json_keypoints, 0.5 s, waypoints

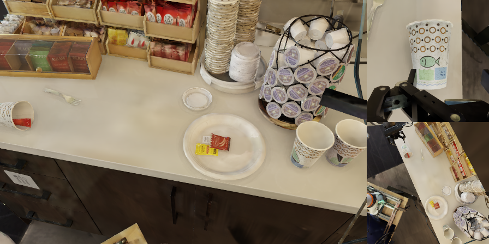R 52 568 108, 33 -28 -90, -67 -74 -1, 88. Camera 252 -195 691, 32 55 -77, 86 -51 -1
{"arm": {"points": [12.9, 601.8, 215.9, 88.3, 607.8, 108.3, 16.3, 527.7, 107.2]}}

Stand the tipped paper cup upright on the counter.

{"arm": {"points": [19.7, 621.3, 202.3, 97.4, 625.9, 96.2, 27.8, 543.7, 96.3]}}
